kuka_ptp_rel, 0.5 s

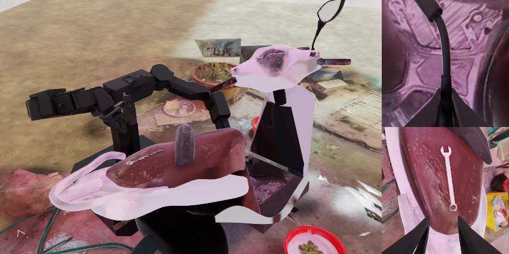R joints -143 60 116 -80 -100 66 73, 533 -338 984, 46 24 -86, 89 -11 45, 39. L joints 58 -39 -91 63 94 31 -30, 672 337 414, 44 7 -90, 12 -99 -2, 14. Torso joints 229. Base. Camera 1513 -923 1757, -59 58 -56, 70 71 0

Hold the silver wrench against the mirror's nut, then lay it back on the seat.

R: PTP_REL {A1 0.00, A2 0.00, A3 0.17, A4 0.00, A5 0.00, A6 0.00, A7 -0.08}
R: GRIP(39.8)
L: PTP_REL {A1 -1.88, A2 14.06, A3 2.51, A4 -28.58, A5 1.58, A6 -10.13, A7 1.23}
L: GRIP(0.0)
